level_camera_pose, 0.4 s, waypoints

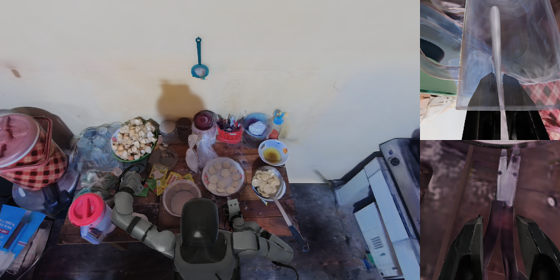R 105 1179 374, -16 71 68, 97 0 23, 29. L -414 1093 502, -53 75 39, -60 -1 -80, 7. Camera 1190, 0 83 55, 100 -1 0
R526795344484571568597500523029 L396773375447575539440499420007

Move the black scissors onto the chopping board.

R526795343484571568597500523000 L395773375447576538442499419000
